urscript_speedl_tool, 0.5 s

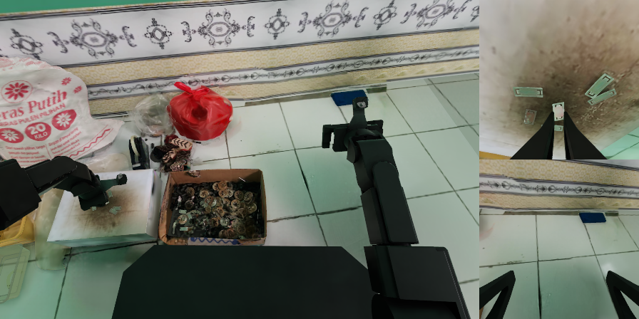R 305 483 392, 10 52 85, 99 -17 -1, 99. L -464 701 237, -14 99 -9, 52 0 -85, 10. Base. Camera 835, 1 86 50, 100 -1 0

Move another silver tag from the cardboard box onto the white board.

speedl(in_tool([0.000, 0.000, 0.000, 0.00, 0.00, 0.00]), a=5) # right
rq_move(2) # right
speedl(in_tool([0.000, 0.000, 0.000, 0.00, 0.00, 0.01]), a=5) # left
rq_move(199) # left
set_base([0.000, 0.000, 0.000])
